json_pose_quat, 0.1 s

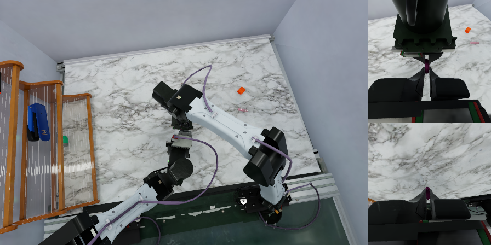R 313 -18 100, 12 -4 -99, -30 -96 0, 11. L 285 -9 101, 92 -28 -29, -29 -96 -1, 11. Camera 149 -1 766, 27 -4 -96, -16 -99 0
{"right": {"position": [0.313, -0.018, 0.100], "rotation": [0.010, 0.987, -0.149, 0.060], "gripper": 0.011}, "left": {"position": [0.285, -0.009, 0.101], "rotation": [0.084, 0.793, -0.124, 0.591], "gripper": 0.011}}

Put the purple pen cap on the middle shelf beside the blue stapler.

{"right": {"gripper": 0.038}, "left": {"position": [0.285, -0.009, 0.100], "rotation": [0.080, 0.793, -0.126, 0.590], "gripper": 0.000}}
